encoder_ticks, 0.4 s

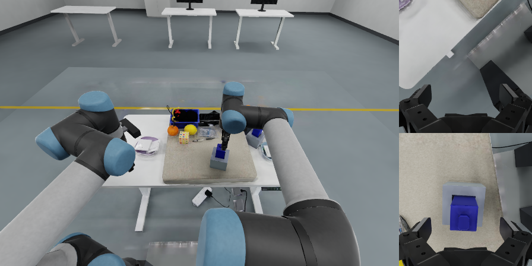R joints -186 -91 98 -97 -90 95, 493 -165 239, 0 0 -100, -98 18 0, 85. L joints -204 -115 109 -83 -89 18, 334 250 290, -1 3 -100, -67 -74 -1, 85. Camera -43 -38 850, 70 -1 -72, 0 -100 2
-68,1011,3168,939,1025,3125,85,-279,739,3288,1108,1037,2248,85

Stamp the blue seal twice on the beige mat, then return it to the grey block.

-58,1026,3164,929,1025,3164,85,-279,739,3288,1108,1037,2248,85
